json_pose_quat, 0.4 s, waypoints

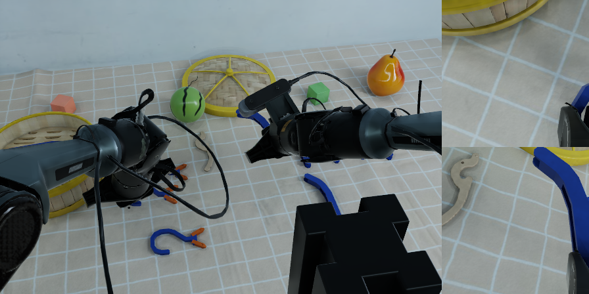R 441 -109 99, 73 2 -69, 27 -93 26, 11. L 380 155 55, 34 18 -92, 40 -92 -3, 9. Camera -111 76 647, 70 -11 -71, -16 -99 0
{"right": {"position": [0.441, -0.109, 0.099], "rotation": [0.066, 0.902, 0.177, 0.389], "gripper": 0.011}, "left": {"position": [0.380, 0.155, 0.055], "rotation": [0.056, -0.961, -0.195, -0.190], "gripper": 0.009}}

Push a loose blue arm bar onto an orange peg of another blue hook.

{"right": {"position": [0.344, -0.084, 0.202], "rotation": [0.249, 0.706, 0.531, 0.396], "gripper": 0.000}, "left": {"position": [0.364, 0.138, 0.074], "rotation": [0.132, -0.966, 0.058, -0.214], "gripper": 0.000}}
